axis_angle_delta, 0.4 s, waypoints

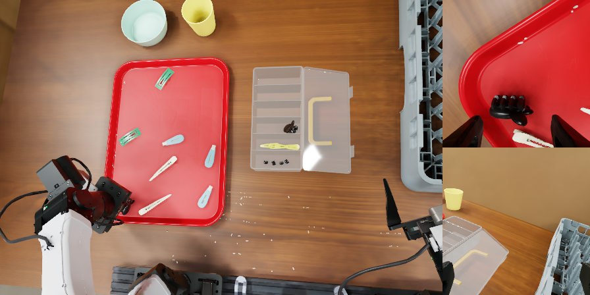R 237 -194 206, 94 34 -2, 34 -92 22, 94. L 176 398 66, 11 13 -98, 87 -48 4, 52. Camera 149 3 869, 19 19 -96, 5 -98 -18

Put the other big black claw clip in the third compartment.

right position: 0.0 0.0 0.0
left position: -0.4 -0.4 -4.3; rotation: -0.51 0.56 -0.65 14.6; gripper: 5.3
